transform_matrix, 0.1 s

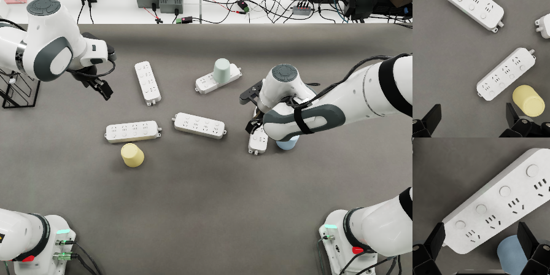R 393 -243 67, -1 0 -100, 60 -80 0, 88. L 445 339 242, 0 1 -100, -57 -82 -1, 88. Camera -63 -3 1034, 39 -3 -92, -2 -100 2
right matrix: 0.801 0.598 -0.005 0.393 0.598 -0.801 -0.002 -0.243 -0.006 -0.001 -1.000 0.067; gripper: 0.088
left matrix: 0.819 -0.574 0.004 0.445 -0.574 -0.819 0.008 0.339 -0.001 -0.009 -1.000 0.242; gripper: 0.088

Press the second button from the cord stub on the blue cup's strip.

right matrix: 0.809 0.588 -0.002 0.402 0.588 -0.809 -0.001 -0.237 -0.002 0.000 -1.000 0.052
left matrix: 0.818 -0.575 0.004 0.445 -0.575 -0.818 0.009 0.339 -0.002 -0.010 -1.000 0.242
